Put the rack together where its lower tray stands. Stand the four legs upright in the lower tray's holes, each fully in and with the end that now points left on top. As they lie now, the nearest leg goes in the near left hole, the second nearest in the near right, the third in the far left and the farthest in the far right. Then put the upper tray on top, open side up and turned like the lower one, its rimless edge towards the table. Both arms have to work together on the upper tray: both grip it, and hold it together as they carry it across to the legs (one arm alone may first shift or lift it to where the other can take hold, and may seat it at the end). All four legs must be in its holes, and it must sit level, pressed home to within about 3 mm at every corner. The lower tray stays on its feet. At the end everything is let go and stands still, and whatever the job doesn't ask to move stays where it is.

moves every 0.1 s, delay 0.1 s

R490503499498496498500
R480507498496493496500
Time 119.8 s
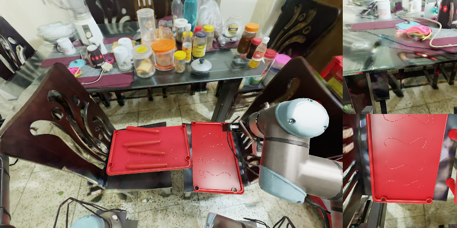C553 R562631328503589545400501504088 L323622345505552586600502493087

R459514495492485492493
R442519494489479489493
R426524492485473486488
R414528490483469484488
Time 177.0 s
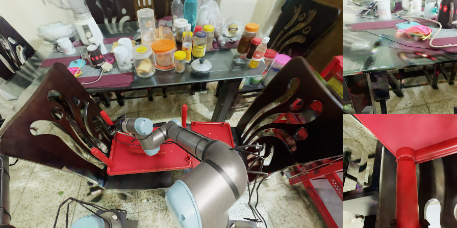C553 R405675366422551538457501410027 L323622345505552586600502493087

R502506500
R501505500
R501502500500499500524
R501502500499499500524
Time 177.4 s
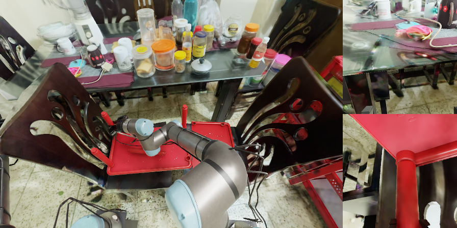C553 R406676366422550538457501410027 L323622345505552586600502493087

R501501500499500500524
R502501500499500500524
R512497495499500500519
R522494490
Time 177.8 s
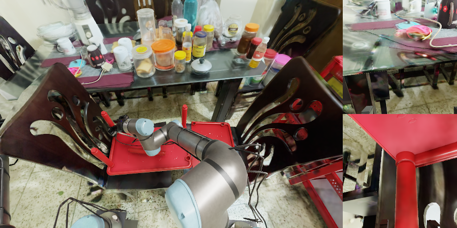C553 R406677366422550537457500410049 L323622345505552586600502493087

R540487482
R554482475500500499500
R563481469498498491500
R568482464496497483500
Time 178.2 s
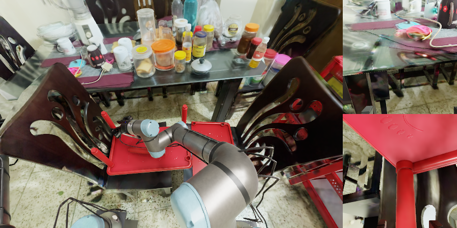C553 R414675363422551537457500410051 L323622345505552586600502493087

R559487465493495473500
R550491468491494466500
R541494471489493461500
R536495473488493458500
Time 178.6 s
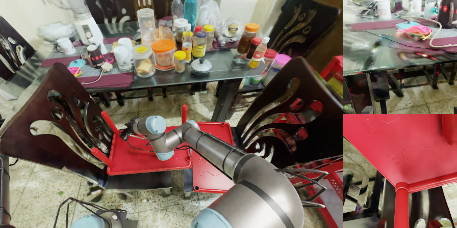C553 R428672355433567531460503408051 L323622345505552586600502493087

R533495473488492457500
R532494473488492456500
R531494474488492456500
R531493474488492455500
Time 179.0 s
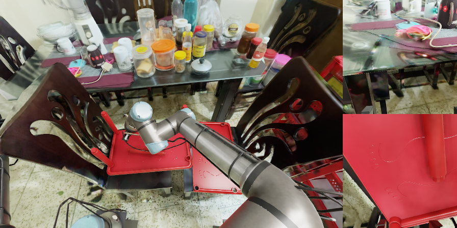C553 R436672349459589520468506406051 L323622345505552586600502493087

R531495475488492455500
R530494475488492455500
R530494475488492455500
R530494476488492456500
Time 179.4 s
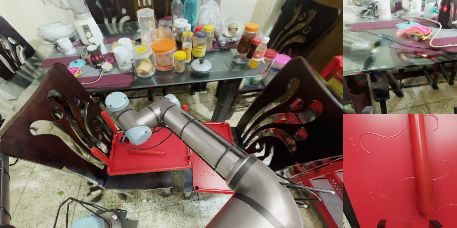C553 R443671343494599508476506403051 L323622345505552586600502493087

R529493477488492457500
R528493478488492458500
R524494481490493464500
R520494484492494470500
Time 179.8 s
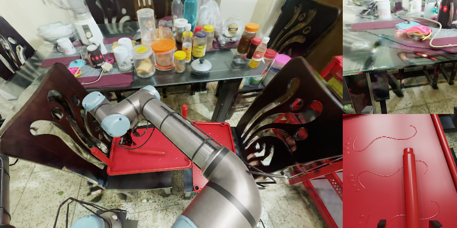C553 R450670337529596498484503401051 L323622345505552586600502493087

R514496489495496479500
R509497494497498487500
R505498497498499493500
R502498499499500497500
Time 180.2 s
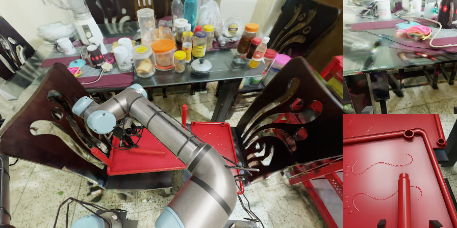C553 R454670334548588495489500401051 L323622345505552586600502493087

hold
hold
hold
hold
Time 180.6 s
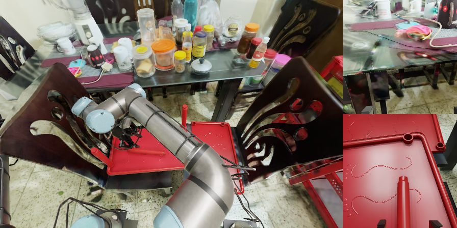C553 R454669334550587494489500401051 L323622345505552586600502493087

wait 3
R503509499
R505518499
R511536499
R516549498
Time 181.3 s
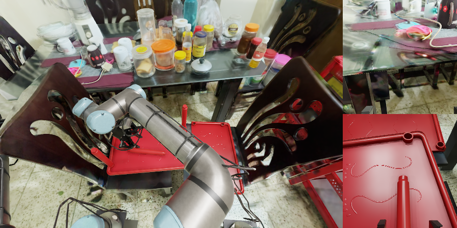C553 R454671334550587494489500401051 L323622345505552586600502493087

R519559498
R520566498500499499500
R516561498
R512554499
